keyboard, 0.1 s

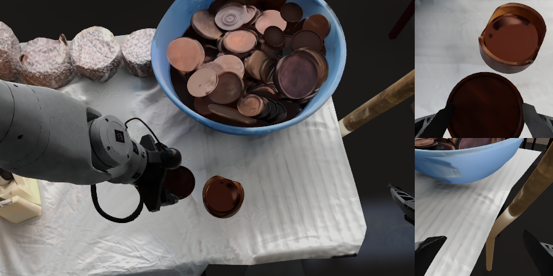R 374 652 202, -41 60 68, 86 2 50, 82. L -66 741 219, 42 91 7, 16 0 -99, 69. Camera 812, 0 92 39, 100 0 0

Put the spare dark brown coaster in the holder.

L> d13 s2 e4 x13
